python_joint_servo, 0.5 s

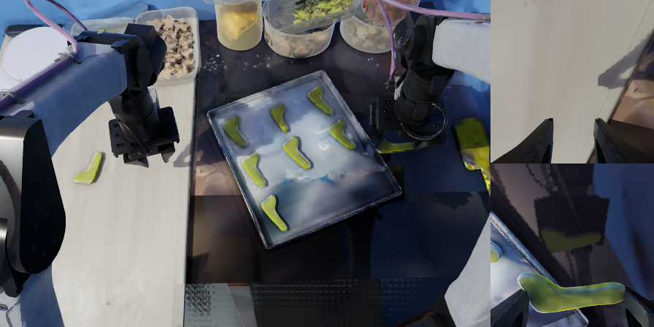R joints -7 112 74 -55 0 10, 332 -293 36, -6 0 -100, -30 -95 1, 64. L joints -18 121 92 -64 0 -25, 367 128 57, -4 2 -100, 11 -99 -2, 29. Camera -3 -3 688, 47 -3 -88, -15 -99 -5
right.servo_j([-0.126, 1.957, 1.290, -0.963, 0.006, 0.176])
right.gripper.move(0.064)
left.servo_j([-0.322, 2.108, 1.601, -1.113, 0.000, -0.429])
left.gripper.move(0.029)

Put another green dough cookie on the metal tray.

right.servo_j([-0.049, 1.835, 1.179, -0.919, -0.005, 0.735])
right.gripper.move(0.053)
left.servo_j([-0.138, 2.036, 1.567, -1.109, 0.009, -0.067])
